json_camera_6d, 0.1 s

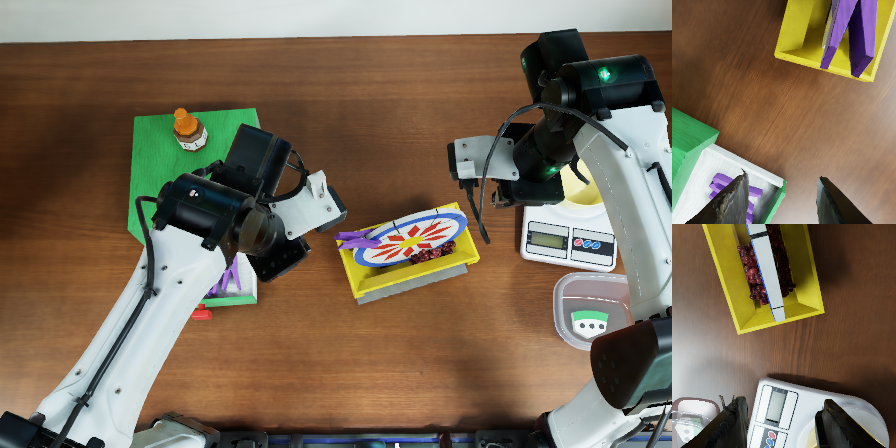R 222 -43 750, -15 33 93, -3 -94 33, 30. L -63 27 753, 26 17 95, 51 81 -28, 36. Camera 906, -1 -35 -94
{"right": {"position": [0.222, -0.043, 0.750], "rotation": [-0.988, -0.022, -0.155, -0.031, -0.944, 0.330], "gripper": 0.030}, "left": {"position": [-0.063, 0.027, 0.753], "rotation": [0.817, -0.563, -0.124, 0.515, 0.809, -0.283], "gripper": 0.036}}

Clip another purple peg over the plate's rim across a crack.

{"right": {"position": [0.222, -0.043, 0.750], "rotation": [-0.988, -0.023, -0.155, -0.030, -0.944, 0.328], "gripper": 0.030}, "left": {"position": [-0.136, 0.052, 0.791], "rotation": [0.566, -0.824, -0.015, 0.808, 0.559, -0.185], "gripper": 0.032}}
